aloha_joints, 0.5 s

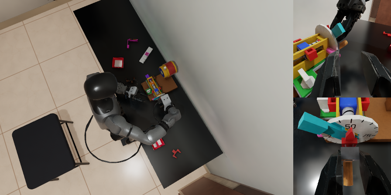R joints -65 -56 61 23 40 4 66, 310 -88 101, -3 72 -69, 100 3 -1, 22. L joints 3 29 -36 -44 -12 24 1, 219 -32 126, 68 -72 -13, -73 -69 0, 29. Camera 87 -322 1257, 12 25 -96, 90 -44 0
[0.049, 0.513, -0.626, -0.760, -0.213, 0.424, 0.022, 0.36, -1.134, -0.974, 1.060, 0.404, 0.705, 0.066, 1.152, 0.27]

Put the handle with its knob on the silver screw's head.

[0.049, 0.513, -0.626, -0.760, -0.213, 0.424, 0.022, 0.36, -1.145, -0.963, 1.063, 0.395, 0.706, 0.083, 1.143, 0.00]
